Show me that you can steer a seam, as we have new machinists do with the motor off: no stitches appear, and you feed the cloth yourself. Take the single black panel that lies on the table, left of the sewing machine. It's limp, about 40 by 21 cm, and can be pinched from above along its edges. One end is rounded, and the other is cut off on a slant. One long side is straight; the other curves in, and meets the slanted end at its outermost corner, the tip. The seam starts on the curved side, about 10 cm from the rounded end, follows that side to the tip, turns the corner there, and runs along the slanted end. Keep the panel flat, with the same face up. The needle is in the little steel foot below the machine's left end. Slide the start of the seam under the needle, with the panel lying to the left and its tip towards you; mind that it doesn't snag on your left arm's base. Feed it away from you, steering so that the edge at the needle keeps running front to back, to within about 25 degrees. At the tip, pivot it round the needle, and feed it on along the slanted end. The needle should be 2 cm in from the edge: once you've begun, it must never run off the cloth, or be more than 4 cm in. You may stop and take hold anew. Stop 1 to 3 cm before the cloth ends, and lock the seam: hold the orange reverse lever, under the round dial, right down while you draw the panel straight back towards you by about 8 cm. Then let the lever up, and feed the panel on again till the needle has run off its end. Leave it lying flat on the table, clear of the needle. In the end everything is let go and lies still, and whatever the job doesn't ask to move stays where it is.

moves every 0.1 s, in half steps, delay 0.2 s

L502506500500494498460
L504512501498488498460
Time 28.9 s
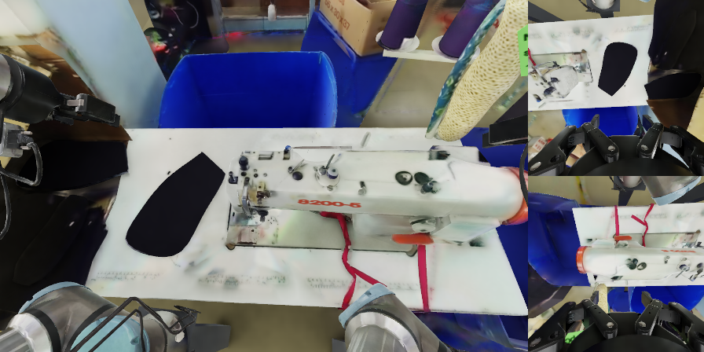C560 R596587308504589546400500508087 L419586328504589546401499510087

L510530501499470494460
L516546502497456490490
L522566501496436485460
L526580501496422481471
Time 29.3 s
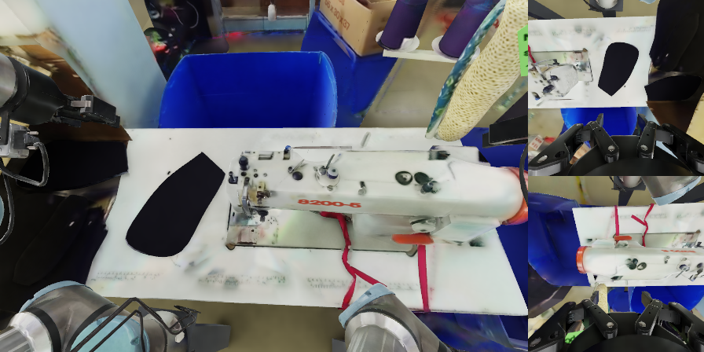C560 R596587308504589546400500508087 L419588328502589546400500505066

L528590502495412479482
L530596502495406477482
L532598502495402477495
L532600502495402477500
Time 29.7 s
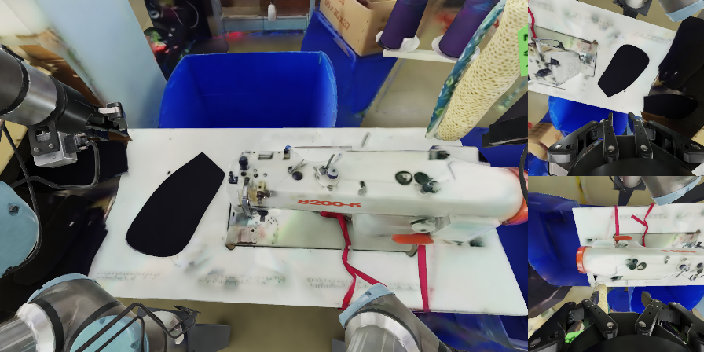C560 R596587308504589546400500508087 L422596329495590543403507475032

L534602503495400477500
L534602503495400477500
L534602501495400477500
L534602501495400477500
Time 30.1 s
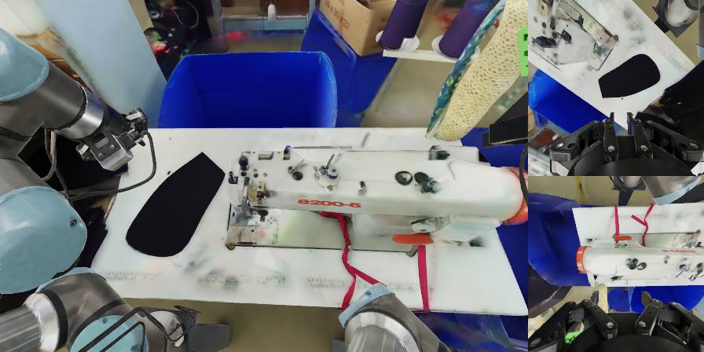C560 R596587308504589546400500508087 L426608329488592538422515439029

L534602501495400477500
L534602501495400477500
L534602501495402477500
L536602501495402477500
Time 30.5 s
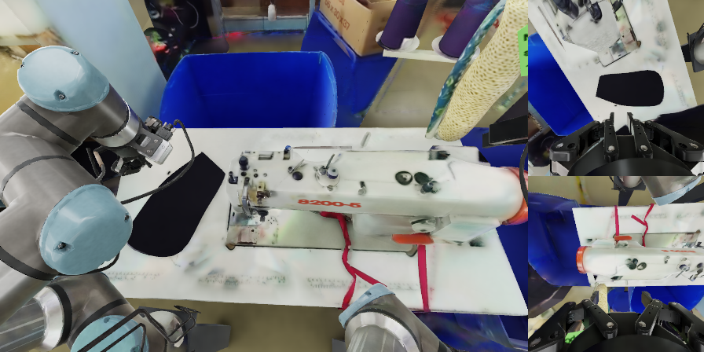C560 R596587308504589546400500508087 L430620329483594529456519412029

L536604501495402477500
L534604501493400477500
L534604503493400477500
L534602503493400477500
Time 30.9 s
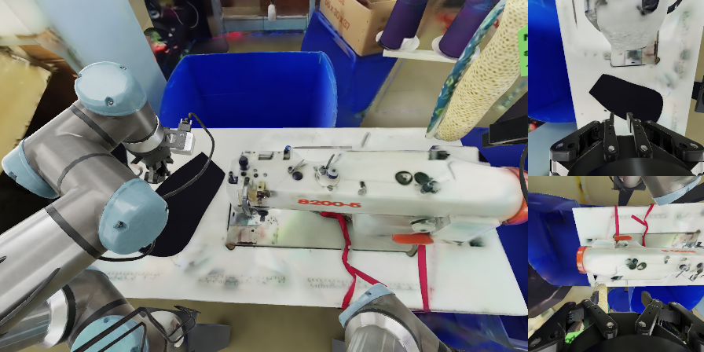C560 R596587308504589546400500508087 L435632329482596520496520402029

L534602503493400477500
L534602503495400477500
L536602501495400477500
L536602501495400477500
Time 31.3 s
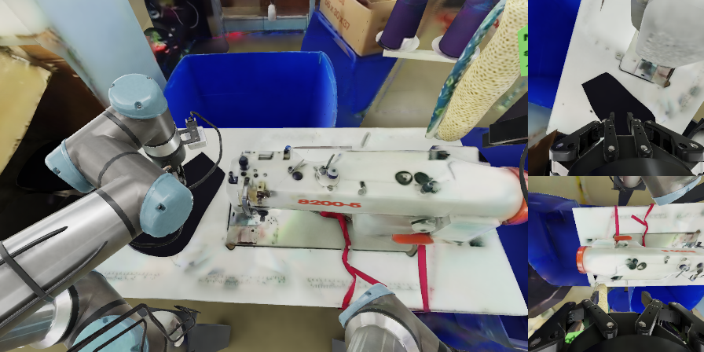C560 R596587308504589546400500508087 L439645330485598510538515409029

L534602501495402477500
L534604503495406477500
L528608502494420481500
L522612501496432483500
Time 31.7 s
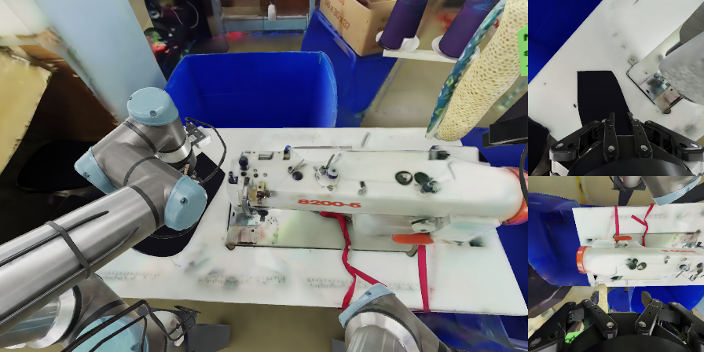C560 R596587308504589546400500508087 L443657330492600504573508432029

L516610500497454490500
L508606499497470494500
L504588499499484496500
L502570498498492498500
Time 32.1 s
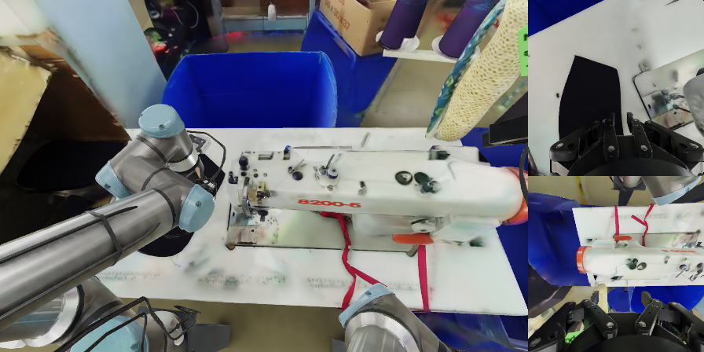C560 R596587308504589546400500508087 L446670330499600501590501455029

L500546498
L500528500
L498516500
L498508500
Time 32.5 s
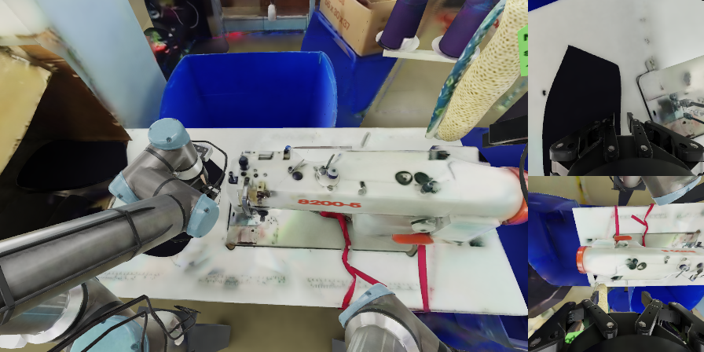C560 R596587308504589546400500508087 L447679330500600500592500460029

L498504500
hold
hold
hold
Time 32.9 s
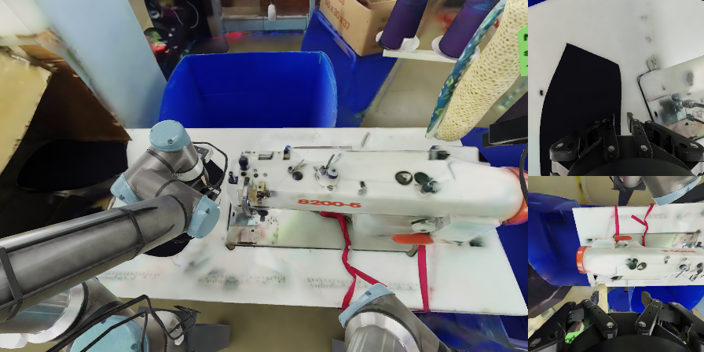C560 R596587308504589546400500508087 L447680330500600500592500460029

hold
L502504502
L503506506
L505512509
L506518513
L505522511
L505528509
L503526506
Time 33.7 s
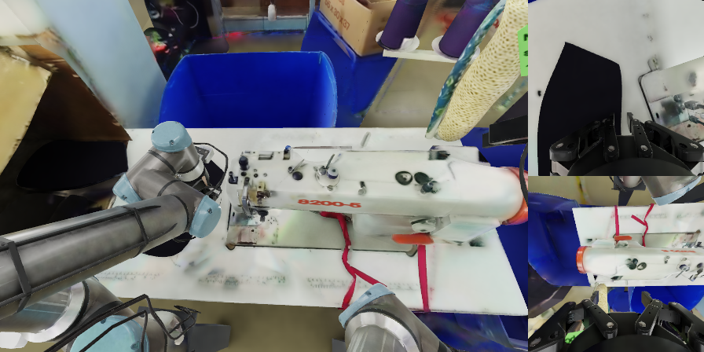C560 R596587308504589546400500508087 L447682331500600499592500460029

L502524502
L500516502500500500470
L500510500500500500470
L500506500500500500470
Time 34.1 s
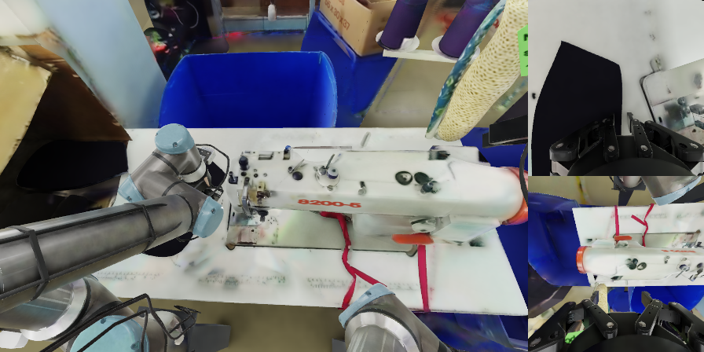C560 R596587308504589546400500508087 L447685332500600500592500460029

hold
L500500500500500500484
L500500500500500500491
L502500500500500500491
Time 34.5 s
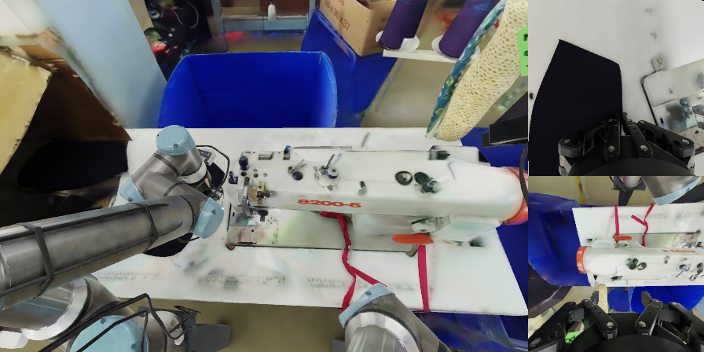C560 R596587308504589546400500508087 L447686332500600500592500460009

L502500500500500500491
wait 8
L501496496500504500491
L501494490500508500491
L501494478500520500491
L500494468500532500491
L496496455500542500491
L495498447500550500491
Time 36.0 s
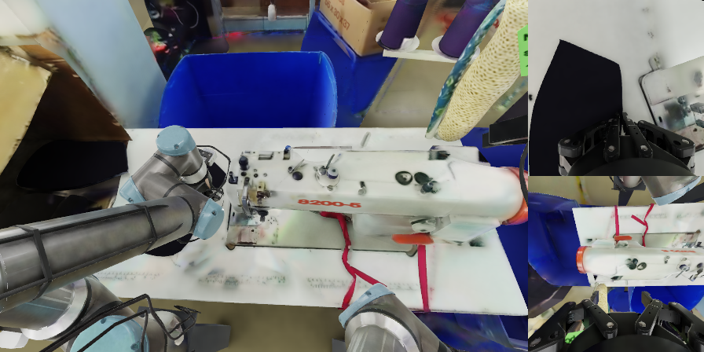C560 R596587308504589546400500508087 L448685331500600500590500457009

L492498442500556500491
L488500440500558500491
L484500439500560500491
L482500439500560500491
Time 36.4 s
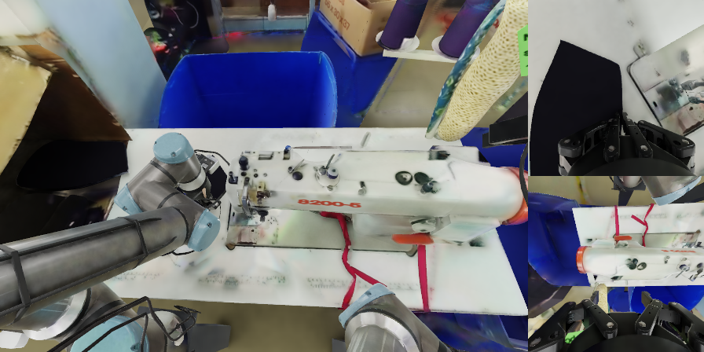C560 R596587308504589546400500508087 L447685325500600500581500441009

L478500439500560500491
L476500440500560500491
L472500442500562500491
L470500441500562500491
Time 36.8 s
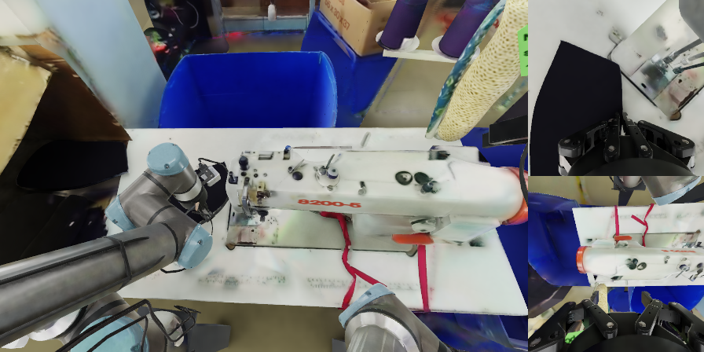C560 R596587308504589546400500508087 L446685318500600500564500423009

L465500443500562500491
L463502445500562500491
L461502446500560500491
L461502448500560500491
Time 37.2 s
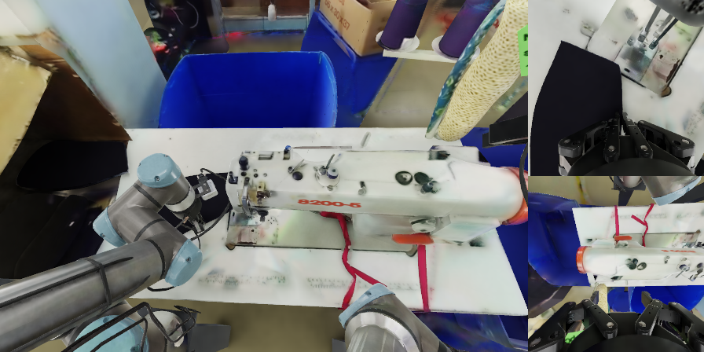C560 R596587308504589546400500508087 L442685311500600500542500409009

L458502450500560500491
L458500452500560500491
L457500456500560500491
L455500458500560500491
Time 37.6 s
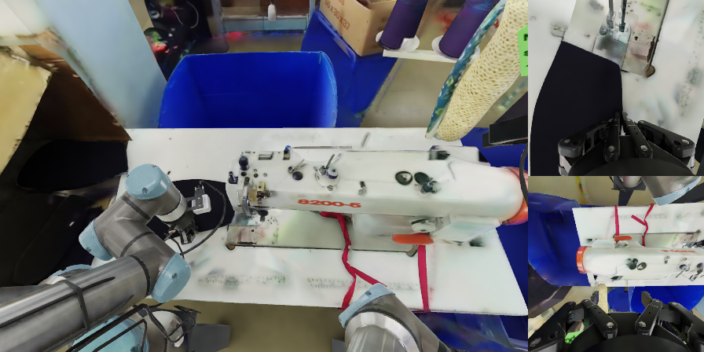C560 R596587308504589546400500508087 L438685305500600500518500402009

L455502460500560500491
L455502462500562500491
L456502464500562500491
L456502466500562500491
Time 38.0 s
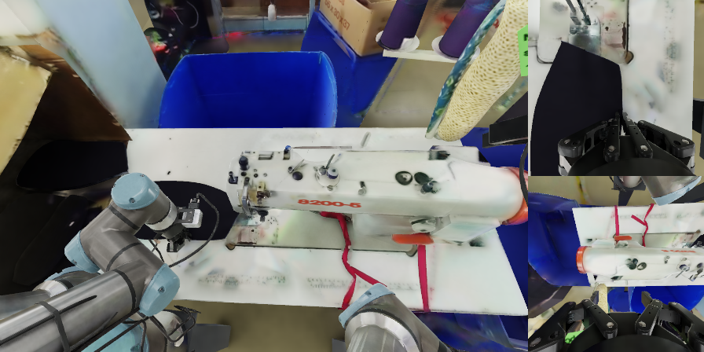C560 R596587308504589546400500508087 L433685300500600500493500400009

L458502468500560500491
L460502470500560500491
L463502475500560500491
L465502475500560500491
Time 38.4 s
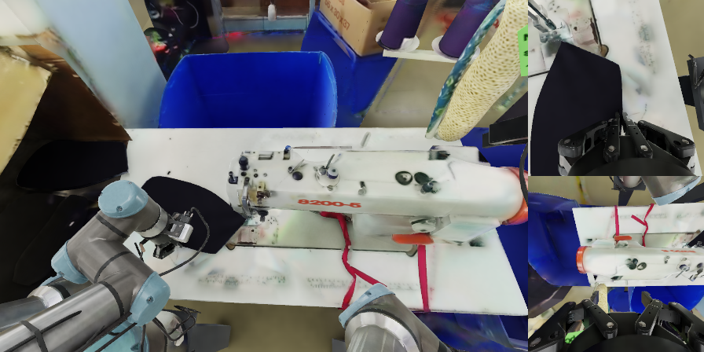C560 R596587308504589546400500508087 L428685296500600500467500405009

L468500480500562500491
L470500480500562500491
L474500482500562500491
L478502485500560500491
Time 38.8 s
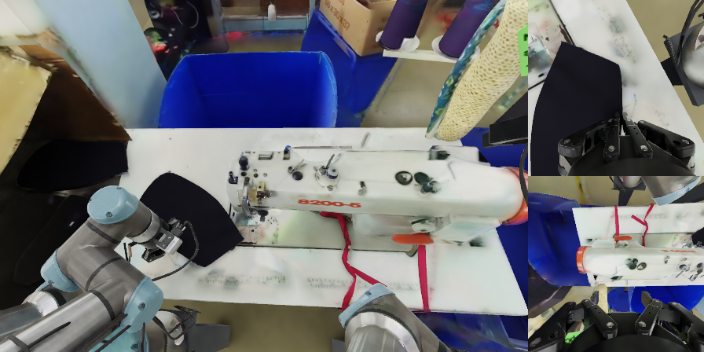C560 R596587308504589546400500508087 L424685294500600500445500417009

L484502486500560500491
L489502488500560500491
L497502492500560500491
L501502492500562500491
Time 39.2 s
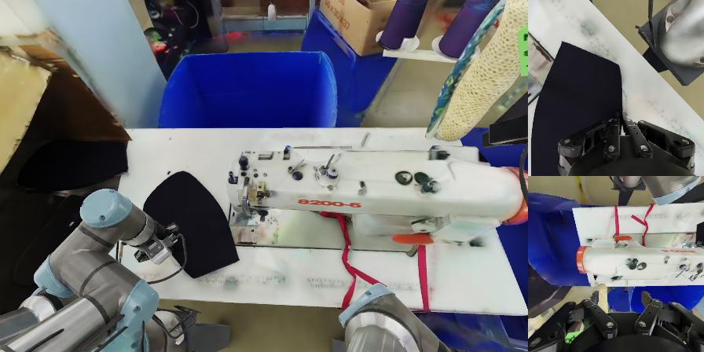C560 R596587308504589546400500508087 L422685292500600500426500433009

L511502493500562500491
L517502494500562500491
L527500496500562500491
L535500497500560500491
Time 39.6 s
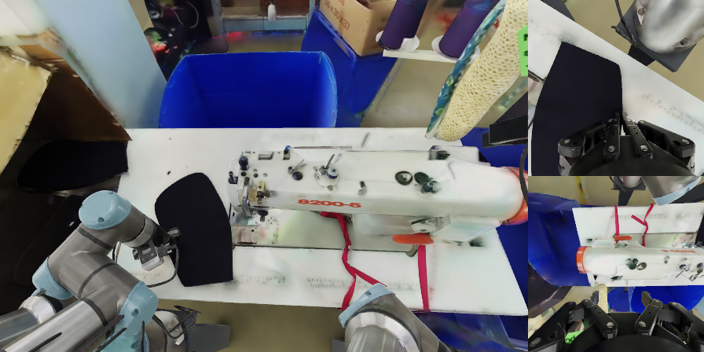C560 R596587308504589546400500508087 L422685291500600500411501454009

L545500498500560502491
L551502499500558502491
L557502498500554502491
L561502500500550500491
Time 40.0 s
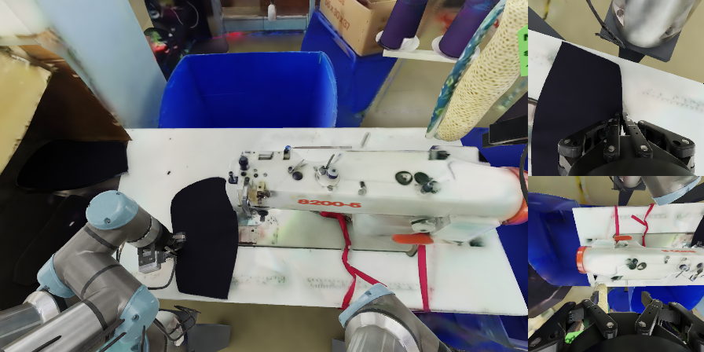C560 R596587308504589546400500508087 L426685291500600500402500478009

L561500500500544500491
L559500500500540500491
L548500500500530500491
L538500499500524500491
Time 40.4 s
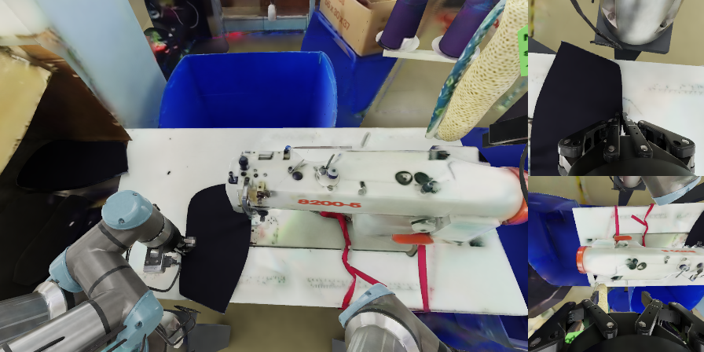C560 R596587308504589546400500508087 L433685291500600500400500499009

L524500499500514500491
L514500500500510500491
L508500499
hold
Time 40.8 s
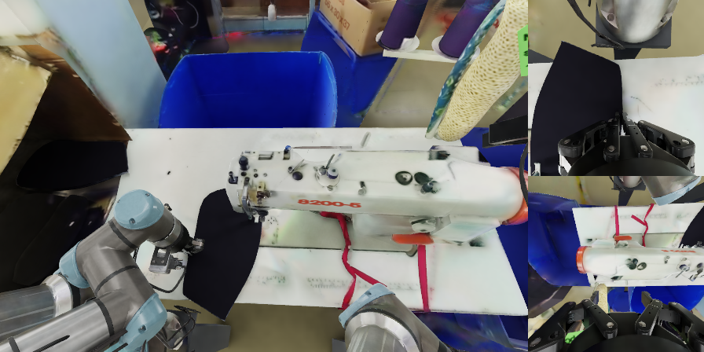C560 R596587308504589546400500508087 L438685291500600500400500509009

hold
hold
hold
hold
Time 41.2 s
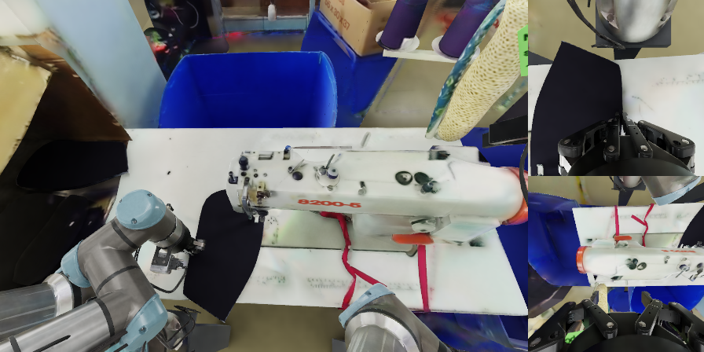C560 R596587308504589546400500508087 L438685291500600500401500511009

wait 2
L499500508500498500491
L500500514
L503500537500492500491
L505500555500490500491
L510500574500484500491
L513500586500482500491
L518500593500474500491
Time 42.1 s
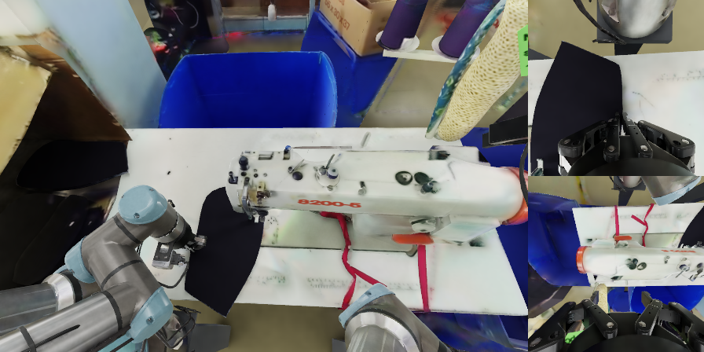C560 R596587308504589546400500508087 L439685294500600500400500509009

L522502594500466500491
L522502590500458500491
L523502584500450500491
L520502573500446500491
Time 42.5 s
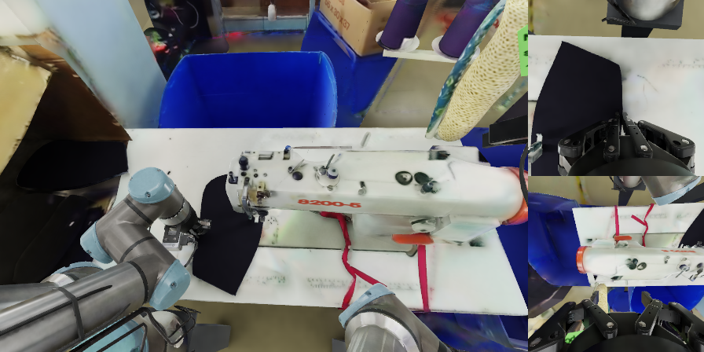C560 R596587308504589546400500508087 L441685305500600500400500500009

L517500565500442500491
L511500568500444500491
L506500573500446500491
L503500585500456500491
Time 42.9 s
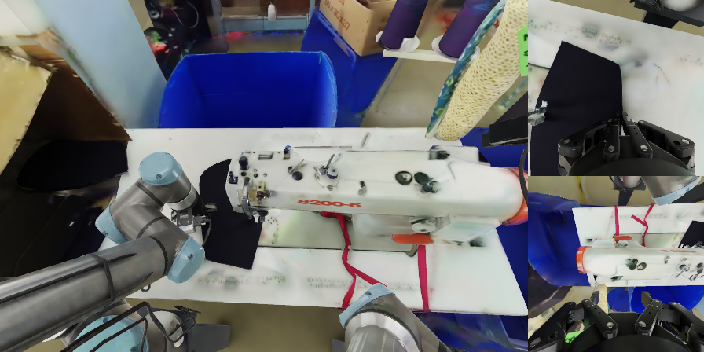C560 R596587308504589546400500508087 L444685314500600500402500479009

L500502593500466500491
L497502596500478500491
L497502594500486500491
L496502578500492500491
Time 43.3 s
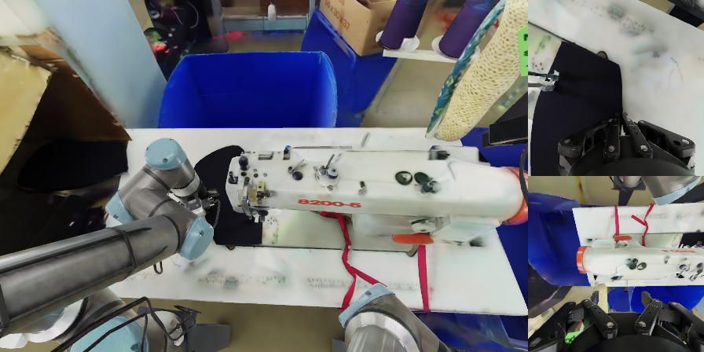C560 R596587308504589546400500508087 L445685323500600500408500461009

L496500562
L493500533500494500491
L490500513500492500491
L486502484500482500491
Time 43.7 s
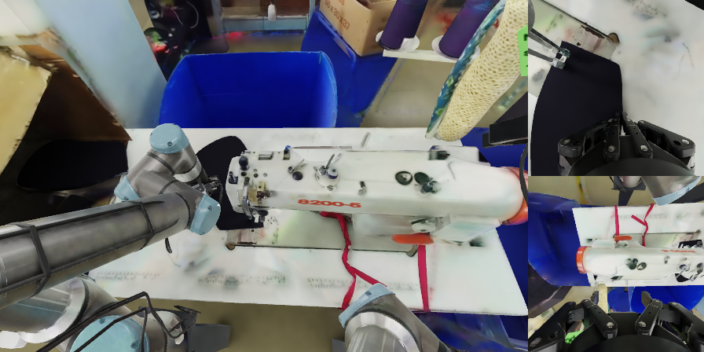C560 R596587308504589546400500508087 L444685333500600500410500457009

L481502463500472500491
L477502442500460500491
L475500430500452500491
L478500420500448500491
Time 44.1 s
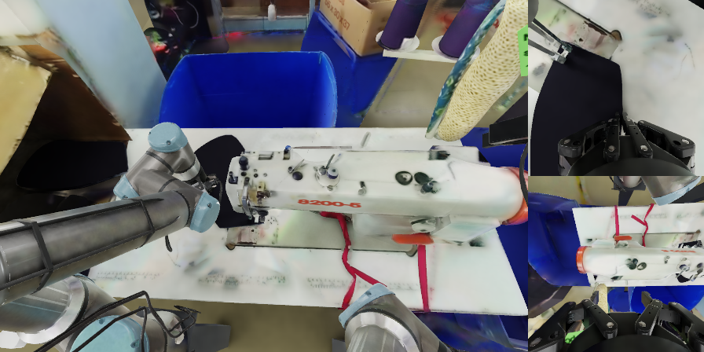C560 R596587308504589546400500508087 L443685333500600500413500451009

L481500415500446500491
L486500411500444500491
L490500410500444500491
L496500411500444500491
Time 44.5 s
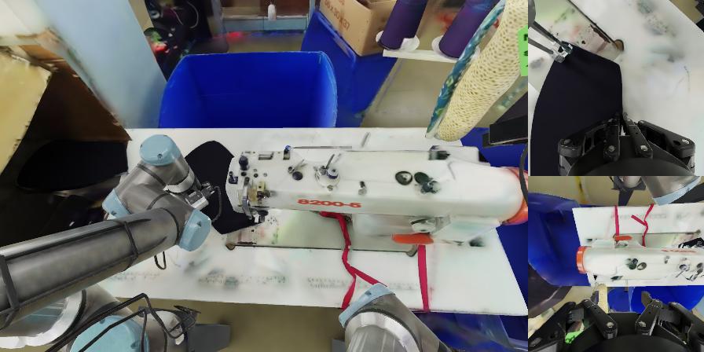C560 R596587308504589546400500508087 L441685324500600500425500434009

L500502409498444500491
L504502410498444500491
L510502409498444500491
L516502409500444500491
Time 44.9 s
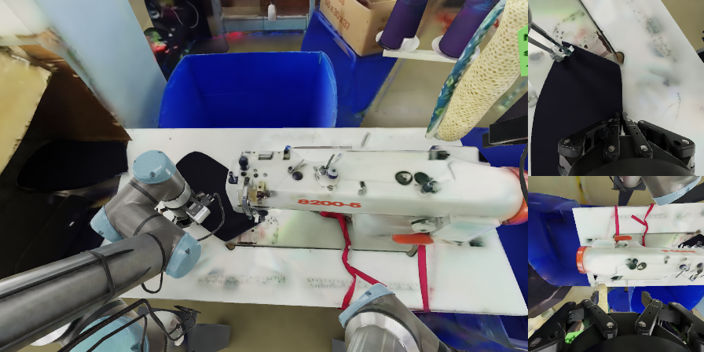C560 R596587308504589546400500508087 L440685313500600500442500419009

L520502412500444500491
L526502413500444502491
L528502415500444502491
L533502418500444502491
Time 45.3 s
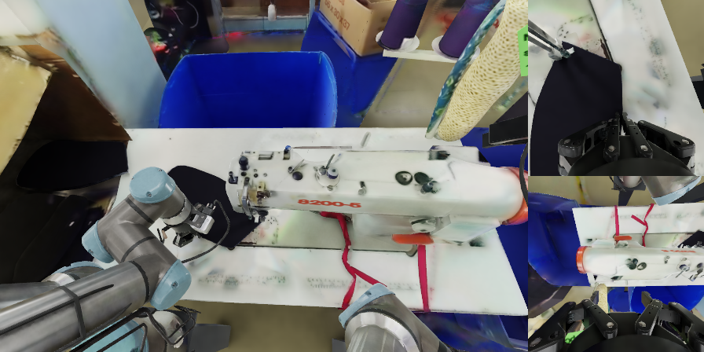C560 R596587308504589546400500508087 L442685302501600500462500408009

L537502420500444500491
L543502423500442500491
L546502426500442500491
L552502428500442500491
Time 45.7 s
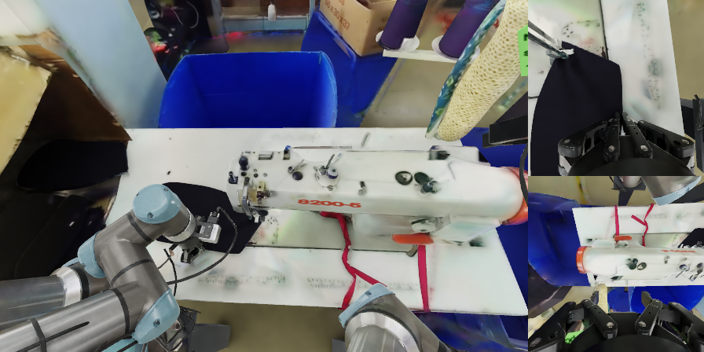C560 R596587308504589546400500508087 L447685293500600500484500401009

L556502431500444500491
L557502439500446500491
L556502443500448500491
L546502456500458502491
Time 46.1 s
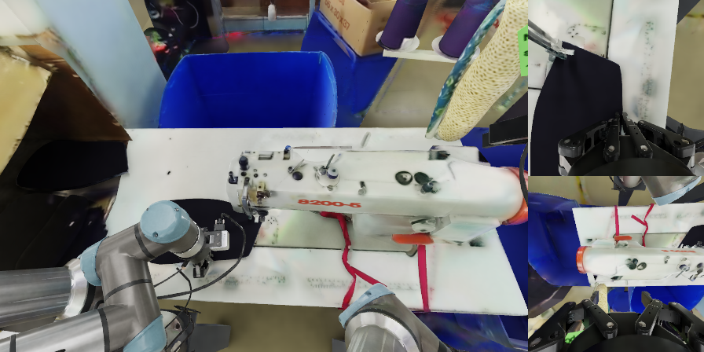C560 R596587308504589546400500508087 L453685284500600500508500400009

L537502467500466502491
L523500479500478502491
L514500488500488500491
L507500493500494500491
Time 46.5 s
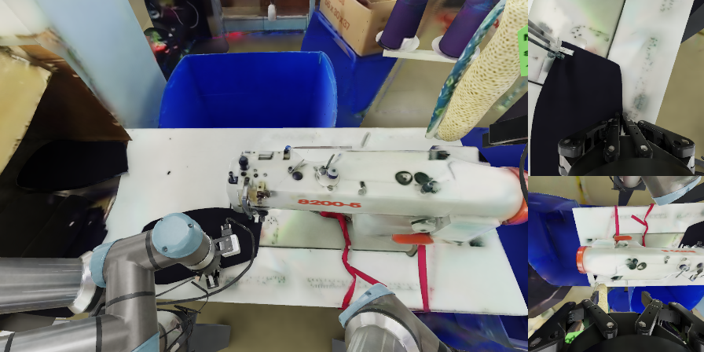C560 R596587308504589546400500508087 L459685278500600500526500403009

L504500497
hold
hold
hold
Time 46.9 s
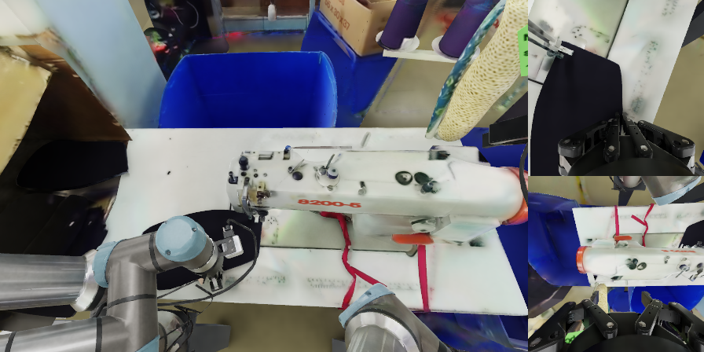C560 R596587308504589546400500508087 L460685277500600500530500404009

hold
hold
hold
R493508493498504498460 L498500500500500500521
R488516486494506497460 L498500500500500500521
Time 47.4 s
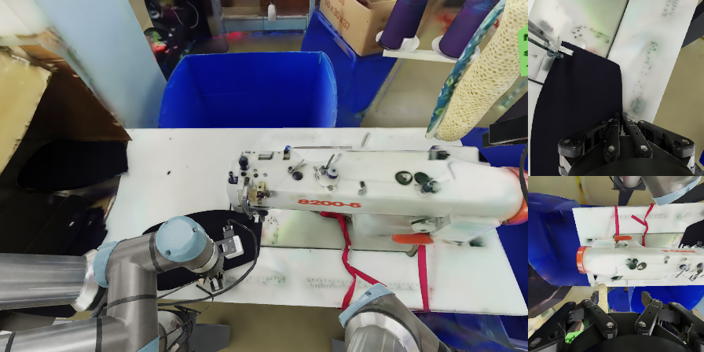C560 R596587308504589546400500508087 L461685277500600500530500405009

R468536465489516492460 L498486500500500500521
R453556447482524487490 L498474500500500500521
R437574427476534483460 L491454509500500500511
R425588413473540478460 L483438520
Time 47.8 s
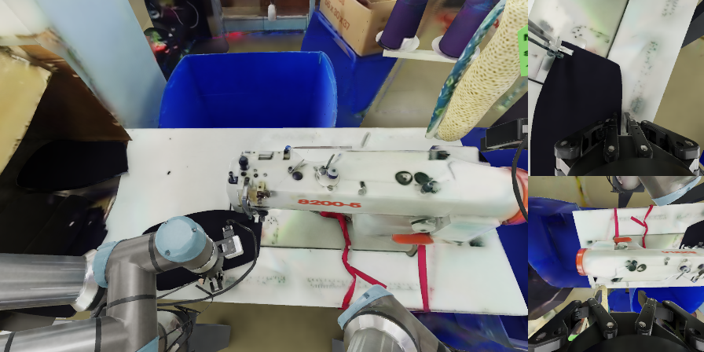C560 R595588306506590544401502511068 L460684277500600500530500405024

R420598406471544476460 L451444548
R418604404469544474460 L421456574
R429614414475542474460 L394472599500498500500
R439624425481538475473 L375486616
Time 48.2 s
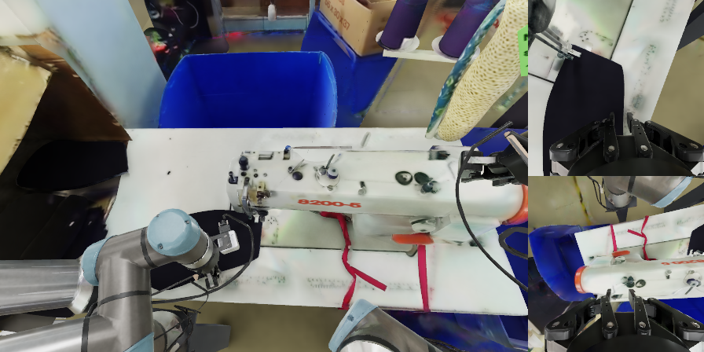C560 R586599297519593531404511525033 L458679279500600500530500405029

R459640448489532478488 L364494625
R476656467497526479493 L359498630
R488668482502522482500 L355500634500498500500
R495676489506518483500 L355502634
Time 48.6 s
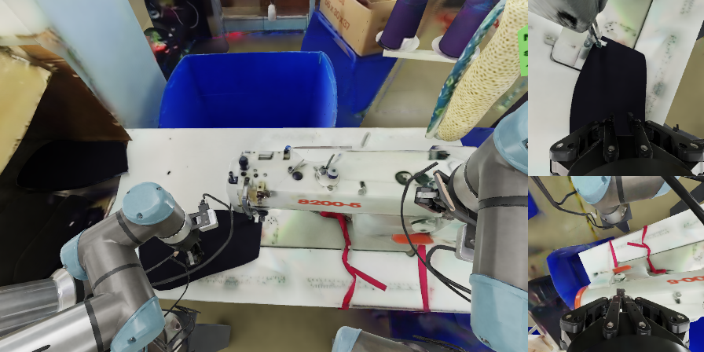C560 R578613287532593518411523539001 L444676292500600500531500405029

R501676496508516483500 L369514620
R504674499508516485500 L385526604
R511660506508512487500 L419534574
R517644510506510489500 L447538547
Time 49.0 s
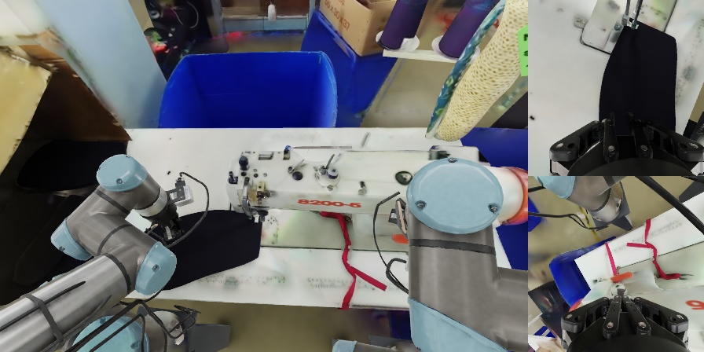C560 R577634286540590517416529547000 L428677308500600500531500405029

R524620517503506492500 L470528526
R527600522503504496500 L486520514
R525574522 L493510507
R522556517 L497506504
